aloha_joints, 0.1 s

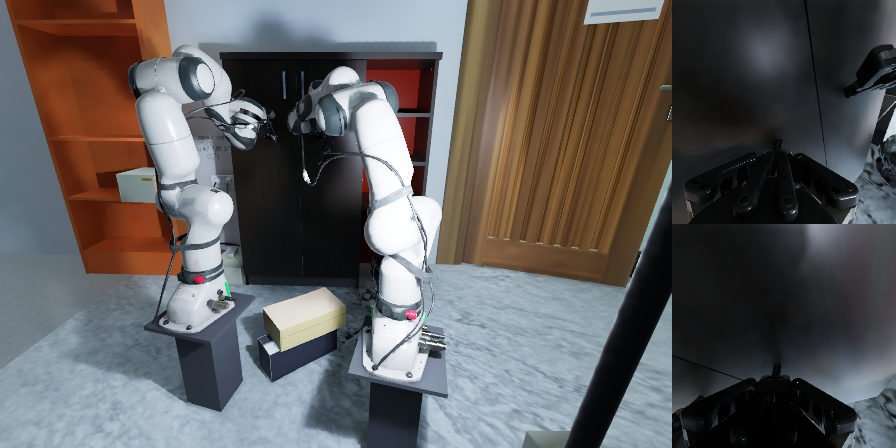R joints 65 24 -36 -86 10 158 40, 698 183 810, 72 35 -60, 4 -88 -46, 0. L joints -12 -14 14 -127 -73 167 101, 658 353 807, 87 -22 -44, -37 -88 -29, 1. Camera -730 -333 921, 91 26 -33, 27 -96 1
[-0.202, -0.236, 0.241, -2.220, -1.275, 2.916, 1.769, 0.01, 1.141, 0.415, -0.620, -1.507, 0.179, 2.764, 0.707, 0.00]

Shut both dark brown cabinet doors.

[-0.212, -0.200, 0.243, -2.175, -1.301, 2.916, 1.771, 0.00, 1.125, 0.441, -0.615, -1.471, 0.180, 2.747, 0.733, 0.00]
